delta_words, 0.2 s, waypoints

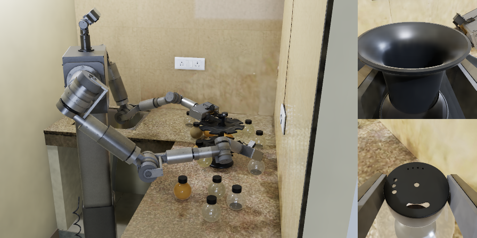R 368 784 1647, 64 50 59, 68 0 -74, 41. L 221 684 1868, 74 16 -66, -67 1 -75, 38. Camera 933, 0 34 94, 100 0 0

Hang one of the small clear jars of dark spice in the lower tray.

R up 12 near 1 tipaway 0 close 4 L left 1 down 2 near 2 tipleft 1 close 3
